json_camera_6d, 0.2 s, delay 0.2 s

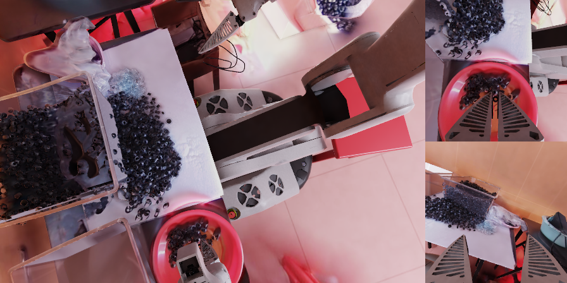R -52 -284 650, -88 35 31, -41 -89 -18, 119. L -33 258 649, -11 -12 99, 93 -35 6, 11. Camera 737, 0 -17 -98
{"right": {"position": [-0.052, -0.284, 0.650], "rotation": [-0.217, 0.285, -0.934, -0.414, -0.893, -0.176], "gripper": 0.119}, "left": {"position": [-0.033, 0.258, 0.649], "rotation": [-0.343, -0.928, -0.147, 0.933, -0.354, 0.061], "gripper": 0.011}}

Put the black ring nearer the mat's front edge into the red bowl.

{"right": {"position": [-0.052, -0.284, 0.650], "rotation": [-0.217, 0.285, -0.934, -0.414, -0.893, -0.176], "gripper": 0.119}, "left": {"position": [-0.027, 0.286, 0.659], "rotation": [-0.349, -0.926, -0.146, 0.931, -0.361, 0.062], "gripper": 0.005}}
